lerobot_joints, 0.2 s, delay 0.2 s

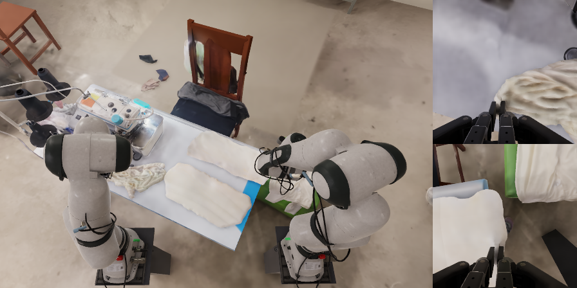R joints -1 2 20 -166 30 171 22, 346 -300 57, 6 11 -99, -54 -83 -12, 9. L joints 130 -25 -117 -155 -63 152 75, 329 547 28, -1 -5 -100, -9 -99 5, 9. Camera -145 -40 1288, 46 1 -89, -1 -100 -2
{"right_j1.pos": -1.1, "right_j2.pos": 1.5, "right_j3.pos": 19.9, "right_j4.pos": -165.6, "right_j5.pos": 29.8, "right_j6.pos": 171.1, "right_j7.pos": 22.0, "right_grip.pos": 10, "left_j1.pos": 129.8, "left_j2.pos": -25.2, "left_j3.pos": -117.4, "left_j4.pos": -155.1, "left_j5.pos": -62.8, "left_j6.pos": 151.8, "left_j7.pos": 75.0, "left_grip.pos": 10}

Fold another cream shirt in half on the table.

{"right_j1.pos": -1.1, "right_j2.pos": 1.5, "right_j3.pos": 19.9, "right_j4.pos": -165.6, "right_j5.pos": 29.8, "right_j6.pos": 171.1, "right_j7.pos": 22.0, "right_grip.pos": 0, "left_j1.pos": 131.4, "left_j2.pos": -25.7, "left_j3.pos": -118.0, "left_j4.pos": -154.6, "left_j5.pos": -62.5, "left_j6.pos": 151.6, "left_j7.pos": 79.4, "left_grip.pos": 0}
